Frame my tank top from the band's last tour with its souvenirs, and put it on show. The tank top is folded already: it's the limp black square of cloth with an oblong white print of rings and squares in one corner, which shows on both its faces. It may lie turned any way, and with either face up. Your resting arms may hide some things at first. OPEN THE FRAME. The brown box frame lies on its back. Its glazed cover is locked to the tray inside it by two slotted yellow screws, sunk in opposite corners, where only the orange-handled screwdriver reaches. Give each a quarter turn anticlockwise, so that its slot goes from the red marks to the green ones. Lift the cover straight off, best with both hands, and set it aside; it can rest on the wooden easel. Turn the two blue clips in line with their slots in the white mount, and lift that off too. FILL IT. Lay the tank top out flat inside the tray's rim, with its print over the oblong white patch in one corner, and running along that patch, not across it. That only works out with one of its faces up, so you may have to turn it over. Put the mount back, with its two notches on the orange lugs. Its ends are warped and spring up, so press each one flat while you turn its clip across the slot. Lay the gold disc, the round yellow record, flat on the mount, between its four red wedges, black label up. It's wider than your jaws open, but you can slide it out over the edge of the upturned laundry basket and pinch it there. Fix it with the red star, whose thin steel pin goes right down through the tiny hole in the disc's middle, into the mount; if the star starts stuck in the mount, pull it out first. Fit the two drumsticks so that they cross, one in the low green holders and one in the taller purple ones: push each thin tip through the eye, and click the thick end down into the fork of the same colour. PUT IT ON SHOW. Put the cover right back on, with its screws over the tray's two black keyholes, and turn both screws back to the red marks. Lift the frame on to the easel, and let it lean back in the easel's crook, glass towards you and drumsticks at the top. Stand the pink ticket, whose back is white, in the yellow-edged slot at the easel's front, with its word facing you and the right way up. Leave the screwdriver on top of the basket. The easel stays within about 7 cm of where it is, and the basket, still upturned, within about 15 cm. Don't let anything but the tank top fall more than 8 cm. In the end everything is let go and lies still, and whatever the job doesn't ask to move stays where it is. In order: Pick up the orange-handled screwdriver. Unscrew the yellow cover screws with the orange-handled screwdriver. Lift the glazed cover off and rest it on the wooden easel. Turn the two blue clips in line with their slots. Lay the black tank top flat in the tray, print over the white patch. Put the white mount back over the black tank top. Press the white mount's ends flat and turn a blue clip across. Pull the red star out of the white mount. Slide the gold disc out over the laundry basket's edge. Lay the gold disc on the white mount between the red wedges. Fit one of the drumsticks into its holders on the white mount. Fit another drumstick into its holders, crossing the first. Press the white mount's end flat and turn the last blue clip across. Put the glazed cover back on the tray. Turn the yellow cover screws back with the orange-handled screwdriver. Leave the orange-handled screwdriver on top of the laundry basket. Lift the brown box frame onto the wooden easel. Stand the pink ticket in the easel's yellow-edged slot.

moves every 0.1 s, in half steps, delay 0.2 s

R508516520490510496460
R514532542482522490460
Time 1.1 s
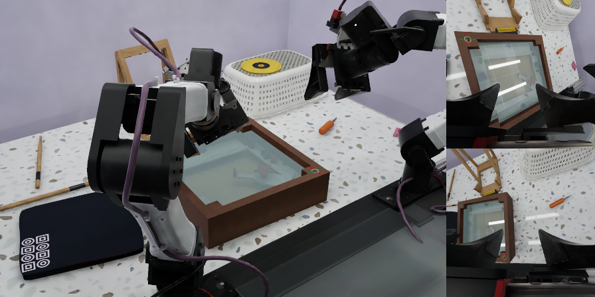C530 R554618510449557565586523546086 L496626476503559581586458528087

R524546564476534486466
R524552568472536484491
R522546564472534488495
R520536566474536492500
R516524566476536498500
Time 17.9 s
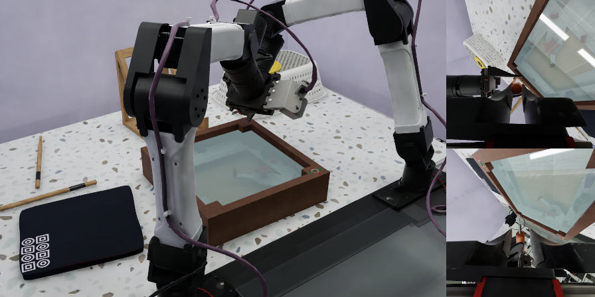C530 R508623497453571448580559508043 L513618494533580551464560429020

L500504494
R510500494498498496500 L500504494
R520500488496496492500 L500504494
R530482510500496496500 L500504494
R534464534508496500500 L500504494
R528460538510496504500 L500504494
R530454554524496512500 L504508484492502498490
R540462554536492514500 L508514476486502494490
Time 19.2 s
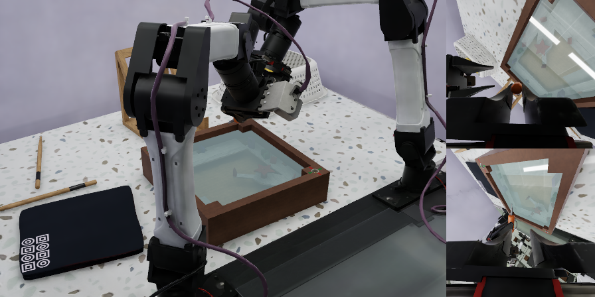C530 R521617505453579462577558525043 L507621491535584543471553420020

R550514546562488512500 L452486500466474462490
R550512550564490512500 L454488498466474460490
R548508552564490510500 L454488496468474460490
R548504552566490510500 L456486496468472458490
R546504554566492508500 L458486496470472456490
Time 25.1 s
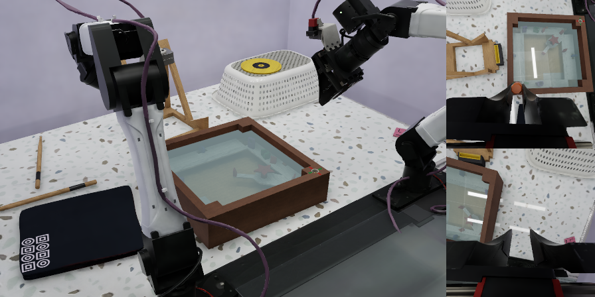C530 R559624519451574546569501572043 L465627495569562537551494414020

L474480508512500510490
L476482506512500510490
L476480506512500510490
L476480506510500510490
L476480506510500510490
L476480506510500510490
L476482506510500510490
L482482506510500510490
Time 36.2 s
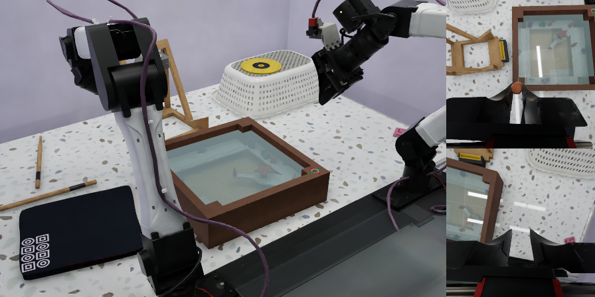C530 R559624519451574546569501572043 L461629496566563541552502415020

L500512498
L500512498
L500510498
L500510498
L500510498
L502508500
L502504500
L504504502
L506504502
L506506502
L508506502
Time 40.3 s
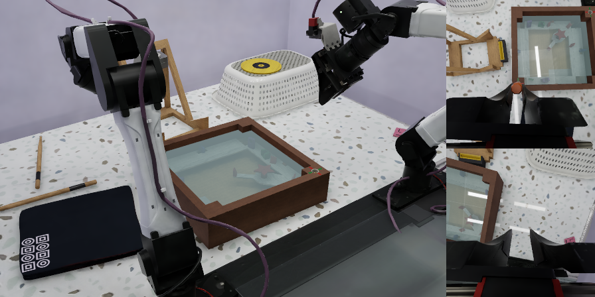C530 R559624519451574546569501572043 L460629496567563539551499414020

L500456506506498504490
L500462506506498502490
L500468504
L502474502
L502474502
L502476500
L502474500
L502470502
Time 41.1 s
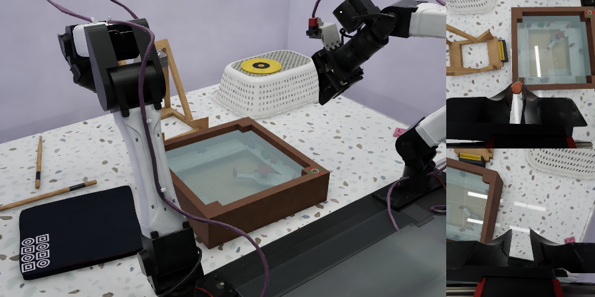C530 R559624519451574546569501572043 L460628496567563539551499414020

L502468502
L502468500
L502468500
L502468500
L502470502
L502470502
L502472502
L502478502
L500488502
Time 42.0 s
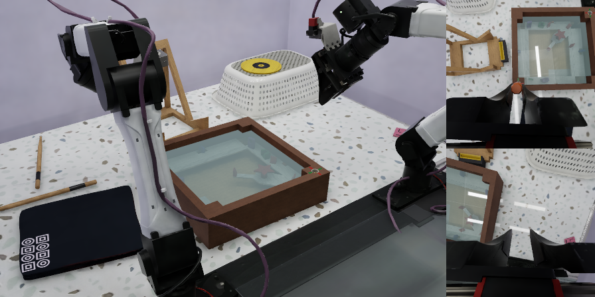C530 R559624519451574546569501572043 L460627496566563540552500415020

L500496504
hold
hold
L502504500
L502504500
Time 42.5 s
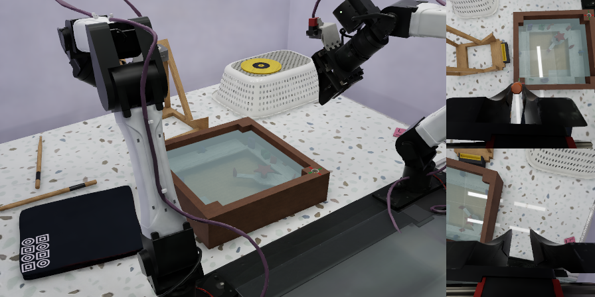C530 R559624519451574546569501572043 L460625496566563542552502415020

L500506500
L502510498
L502514496
L502516496
L502518496
L502520496
L502522496
L502524496
L502526498
L500524498
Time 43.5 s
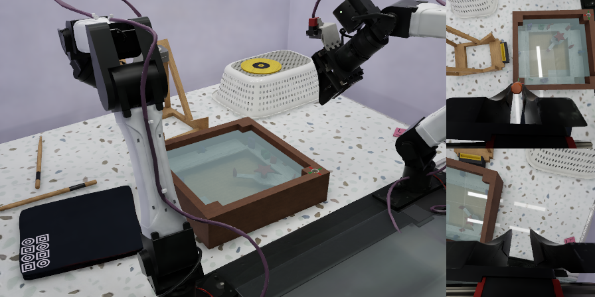C530 R559624519451574546569501572043 L461626496566563541552501415020

L500522498
L502522498
L500522498
L500520498
L500520496
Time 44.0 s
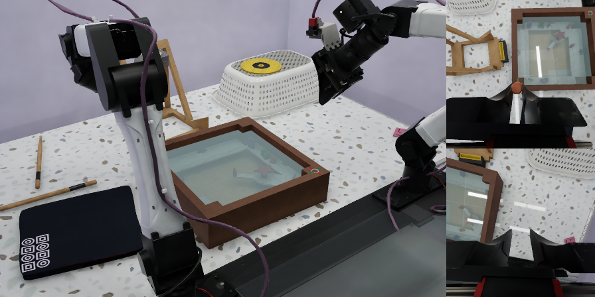C530 R559624519451574546569501572043 L461628496566563541552501415020

L502518496
L502516496
L500514496
L500512496
L500512496
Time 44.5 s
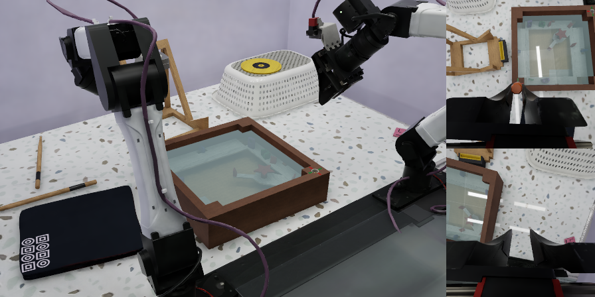C530 R559624519451574546569501572043 L461629496566563541552501415020

L500512498
L500512498
L500512498
L500510498
L498506498
L498506498
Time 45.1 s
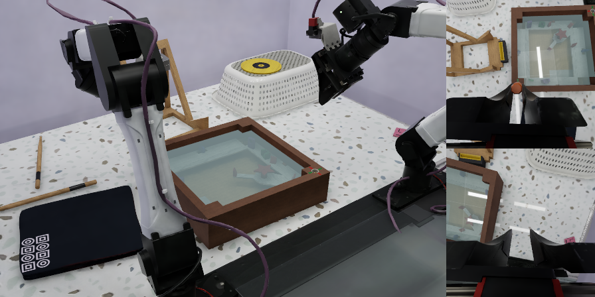C530 R559624519451574546569501572043 L461630496567562542552502415020

L498504498
L498504498
L498504498
L496504500
L496504500
L498504500
L496504500
L496504500
L498504500
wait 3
L488504512500484502490
L478506522500466502490
L478506520500456502490
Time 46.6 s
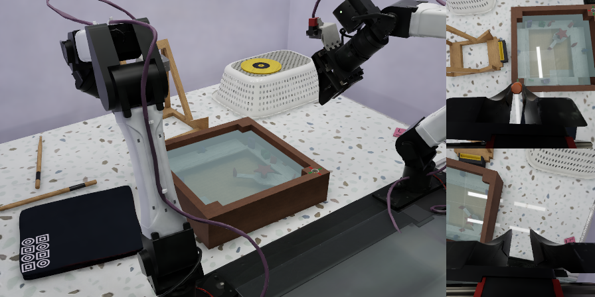C530 R559624519451574546569501572043 L461630496567562542552501415020

L478504518502452504490
L478504518502450506490
L478504516502448506490
L480502516502446506490
L480502514500444506490
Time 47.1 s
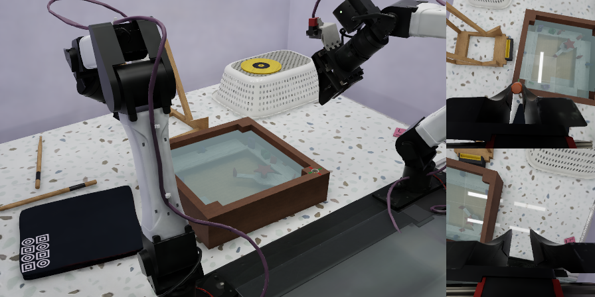C530 R559624519451574546569501572043 L461630496557560556571499430020

L480504512500442506490
L478504510500440506490
L478504508500438506490
L478504506500438504490
L476504504500438504490
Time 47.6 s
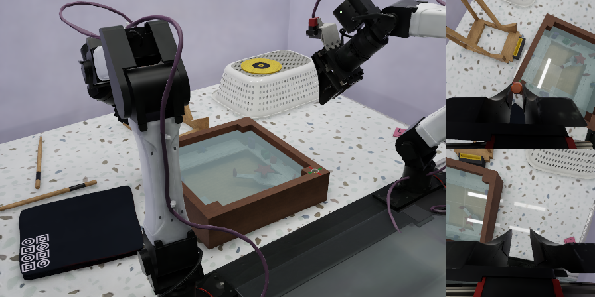C530 R559624519451574546569501572043 L461630496540561568587499450020

L476506502500438502490
L476506500500436502490
L476506498500436502490
L476508496500436502490
L476508494500436502490
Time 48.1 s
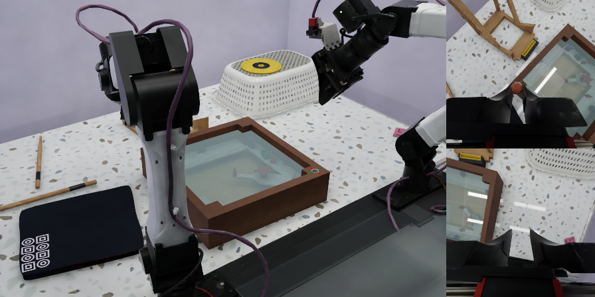C530 R559624519451574546569501572043 L460630497515562577598499482020

L476508492500436502490
L476508490500436502490
L478510488500438502490
L478510486500438502490
L478510484500438500490
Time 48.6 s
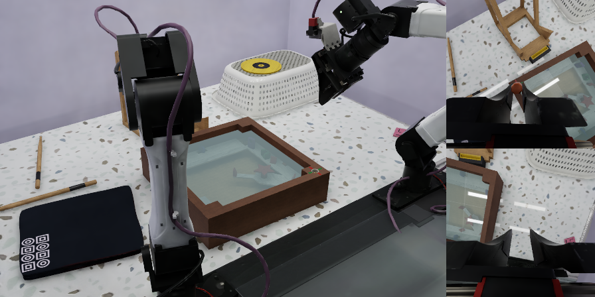C530 R559624519451574546569501572043 L460630497490563577599500513020

L478512482500438500490
L480512480500438500490
L482512480500438500490
L488510486498444502490
L494508492498452500490
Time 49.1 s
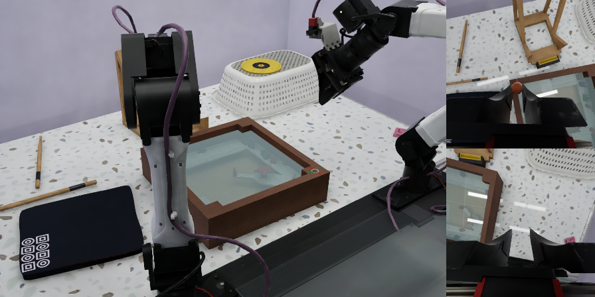C530 R559624519451574546569501572043 L460630497467562571591499542020

L494510494496466500490
L494510492498478500490
L500508496498492500490
L506508500498502500490
L502508494496508500490
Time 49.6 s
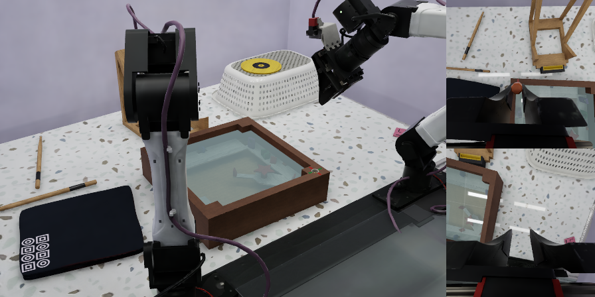C530 R559624519451574546569501572043 L460630497455562564582500557020

L498508488494512500490
L498498488494512500490
L500488488496510500490
L502480484494508500490
L504474480492506500490
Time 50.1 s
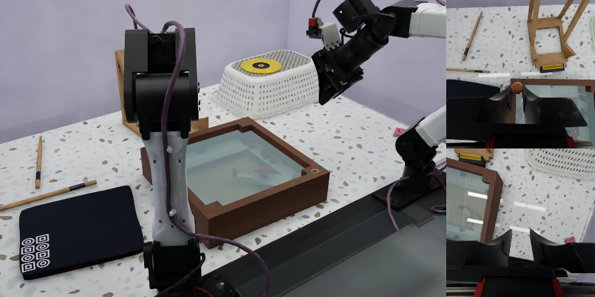C530 R559624519451574546569501572043 L460630497457563565584500554020

L510446486496512500490
L516416494502518500490
L530408494508530500490
L540406492512538500490
L544420490516542498490
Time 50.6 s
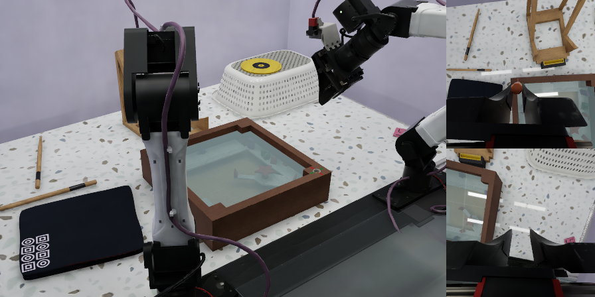C530 R559624519451574546569501572043 L461627495462568563587504549020

L538432496518538500490
L534444500518532500490
L528456502516528500490
L524464500514522500490
L522466496514520500490
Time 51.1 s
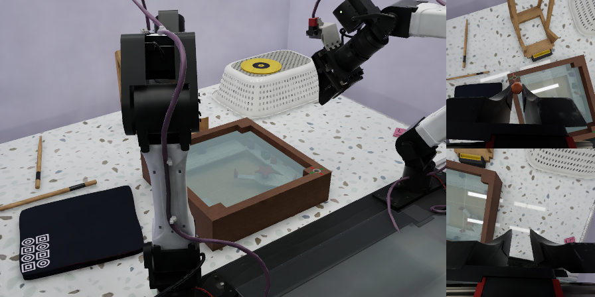C530 R559624519451574546569501572043 L467620492476567570595502531020

L522464494516520500490
L518462494516518500490
L514462500518514500490
L510464504516510500490
L508468506516506500490
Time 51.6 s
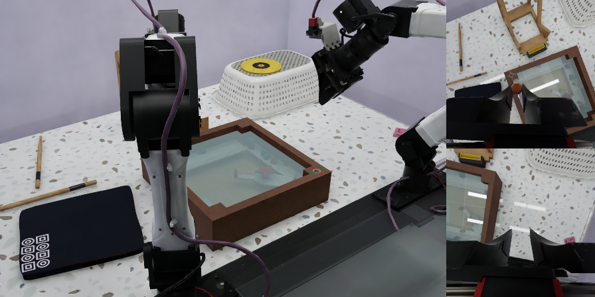C530 R559624519451574546569501572043 L469619490483568572598502522020

L506468508516504500490
L504468508516504500490
L502468508516502500490
L502470508516502500490
L502474512514502502490
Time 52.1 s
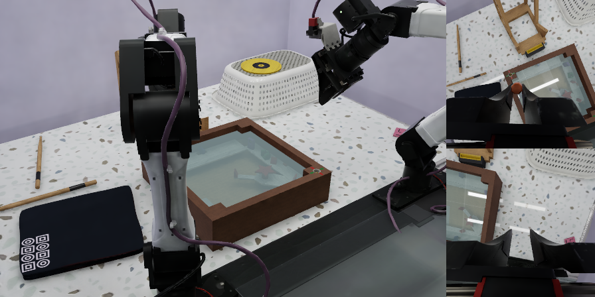C530 R559624519451574546569501572043 L470619489484567572598501520020

L502484512510502502490
L500494510
L498500506
hold
L500504500
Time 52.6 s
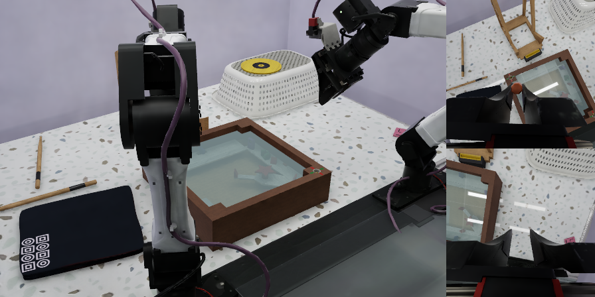C530 R559624519451574546569501572043 L470615491484562577598501519020

L500506500
L500506500
L500506498
L500504498
L500504498
L500504498
L500506498
L530506492498512498490
L560506486498526498490
L576504484498532498490
L592494480502540498490
L594486476504542498490
L578484476504536498490
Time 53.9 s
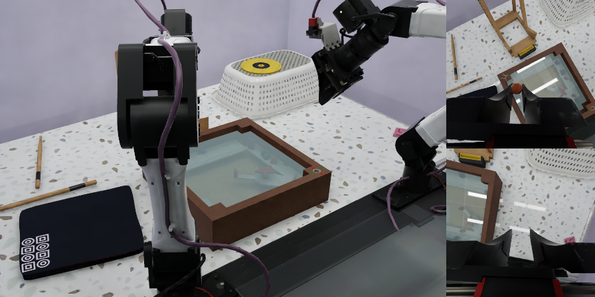C530 R559624519451574546569501572043 L477617490493564577600501509020

L582486476504538498490
L586490474502538498490
L578494474502536498490
L586492472502538498490
L586490472504538498490
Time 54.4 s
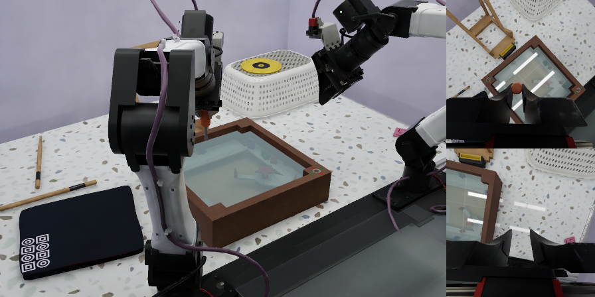C530 R559624519451574546569501572043 L494617486513563577599500483020

L578488474504534498490
L584488474504538498490
L584486474504538498490
L576486478504536498490
L584486476504538496490
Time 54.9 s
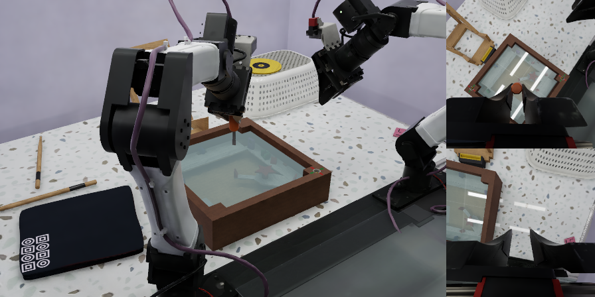C530 R559624519451574546569501572043 L507617483528563573594499465020

L588486478504540496490
L582488482504536496490
L588488484504538496490
L592482486506540494490
L584474490508536494490
